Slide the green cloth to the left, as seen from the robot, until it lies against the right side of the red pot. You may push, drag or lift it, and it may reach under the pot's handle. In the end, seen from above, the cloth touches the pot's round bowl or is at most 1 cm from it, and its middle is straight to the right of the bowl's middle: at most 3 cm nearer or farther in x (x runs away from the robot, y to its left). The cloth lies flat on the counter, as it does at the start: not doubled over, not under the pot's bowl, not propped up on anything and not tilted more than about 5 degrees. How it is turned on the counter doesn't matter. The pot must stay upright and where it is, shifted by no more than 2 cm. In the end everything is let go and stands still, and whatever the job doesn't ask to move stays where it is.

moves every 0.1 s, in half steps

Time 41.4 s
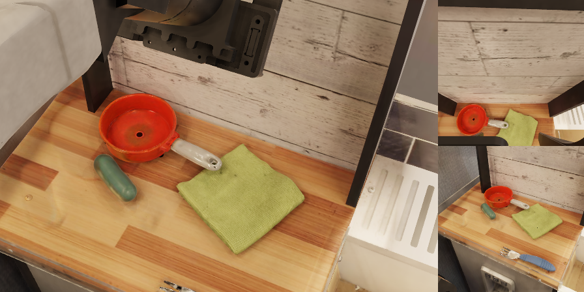C553 R499600350531568566591498459074

R505528492492488501500
R508558483485478504500
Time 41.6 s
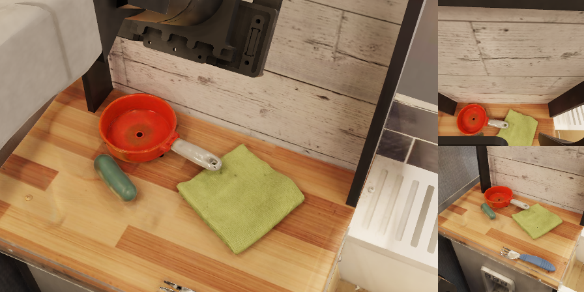C553 R500600350530568567592498460074

R506564483483476504500
R505588476475470505500
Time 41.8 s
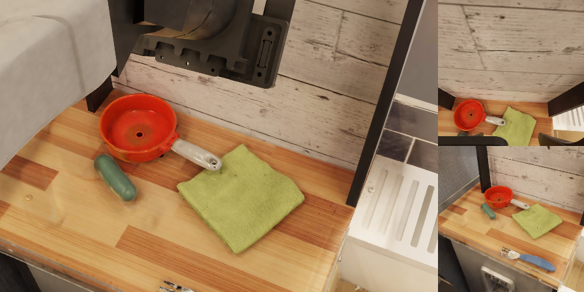C553 R501603349527570566594497465074

R503600476473464507500
R502596478473470507500
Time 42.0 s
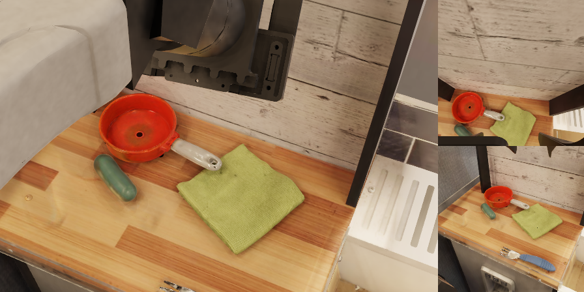C553 R502608347522573565596496472074

R503604476473466509500
R503604474473462509500
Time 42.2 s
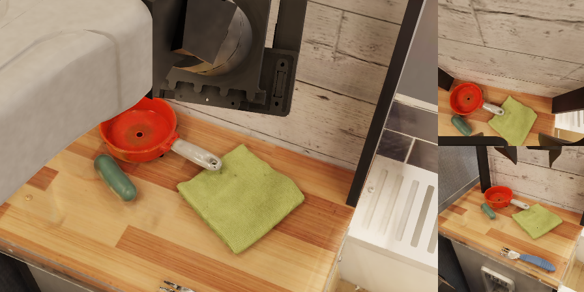C553 R502613346517577562598496478074

R503594476475468507500
R501596474475468507500
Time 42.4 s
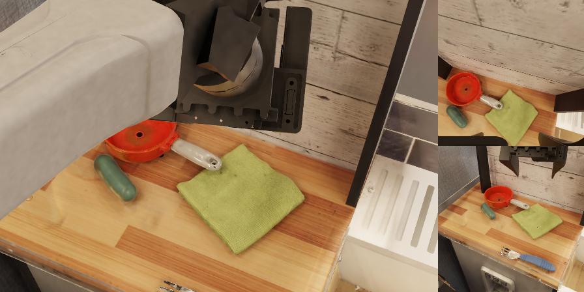C553 R503618345512579560599497484074

R499592474475468507500
R501592470475470507500
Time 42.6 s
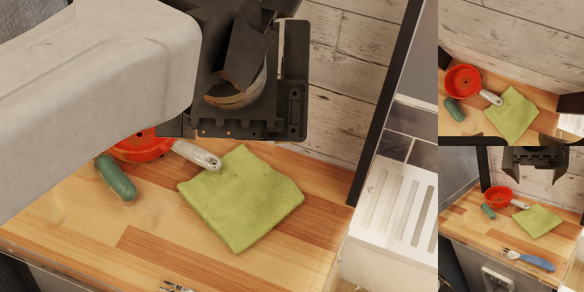C553 R504623343507582556600497493074

R497576475479476508500
R495566475483480508500
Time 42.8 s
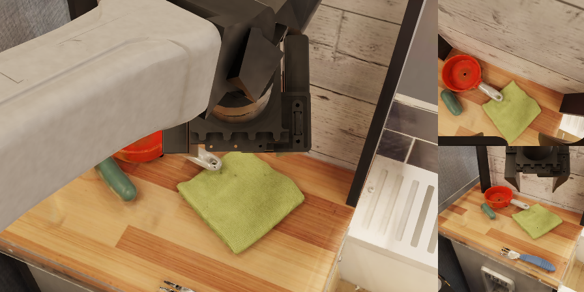C553 R504627342504584554600497498074

R497562475483482508500
R497564474483484508500
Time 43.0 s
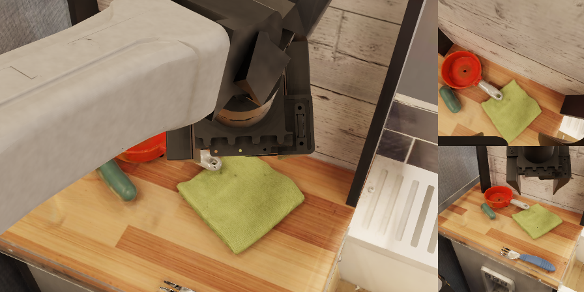C553 R505629342502585553600497502074

R495564473483486508500
R493558475483486508500
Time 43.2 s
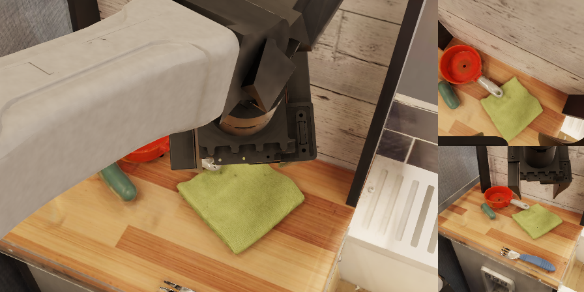C553 R505631341500586551600497505074

R492554477485488508500
R492554477485490510500
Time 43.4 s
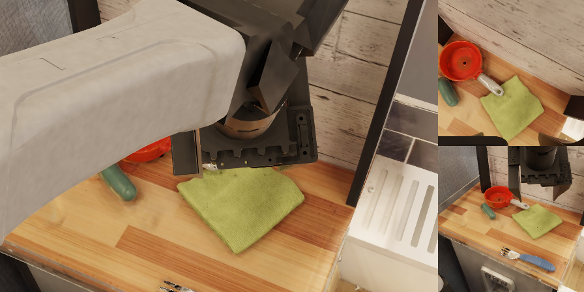C553 R505633341498587550600497508074

R493552475485490510500
R493550475485490508500
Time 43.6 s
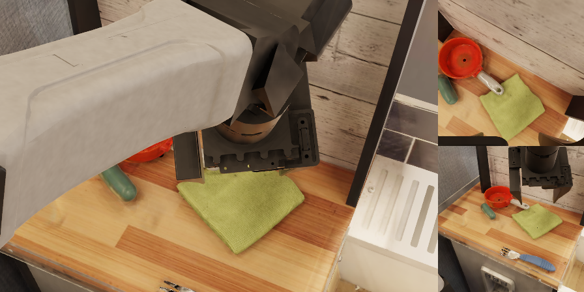C553 R505634340497588548600498510074

R490544477487494509500
R490538479489496509500
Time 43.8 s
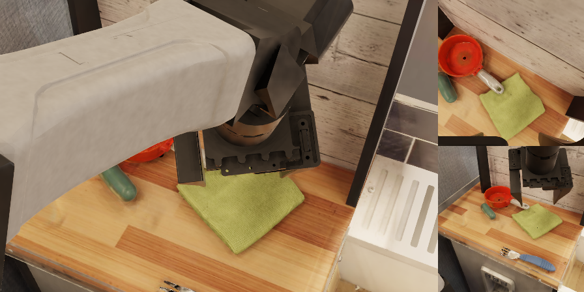C553 R506634340497588548599498511074

R490538479489498509500
R490538479489498509500
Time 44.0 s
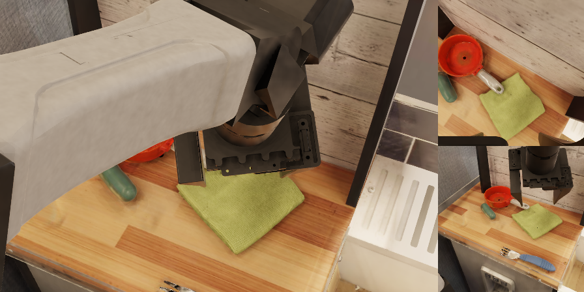C553 R506635340497588548599498511074

R490536479489498509500
R488536479489498509500
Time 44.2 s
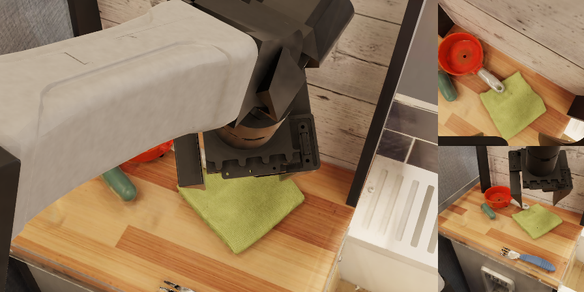C553 R505636339495589546599499512074

R490530483491498507500
R493516491496498504500
